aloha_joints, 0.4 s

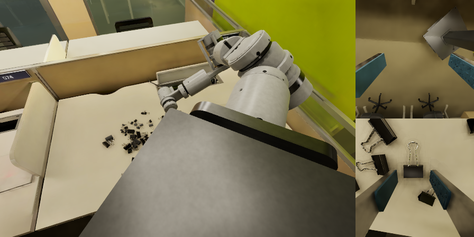R joints -56 39 17 -93 52 64 73, 268 -441 30, 0 0 -100, -45 -89 0, 48. L joints -142 -67 123 -107 -64 131 -15, 414 411 400, -4 -5 -100, -66 -74 6, 94. Torso joints 425. Base. Head -63 52. Camera 28 -58 861, 29 -53 -80, -89 -46 -2
[-2.486, -1.163, 2.154, -1.875, -1.115, 2.288, -0.269, 1.00, -0.984, 0.683, 0.289, -1.629, 0.912, 1.123, 1.274, 0.51, 0.425, 0.000, 0.000, 0.000, -1.100, 0.906]

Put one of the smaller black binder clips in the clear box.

[-2.486, -1.163, 2.154, -1.875, -1.115, 2.288, -0.269, 1.00, -1.004, 0.704, 0.289, -1.583, 0.901, 1.095, 1.259, 0.45, 0.425, 0.000, 0.000, 0.000, -1.099, 0.906]
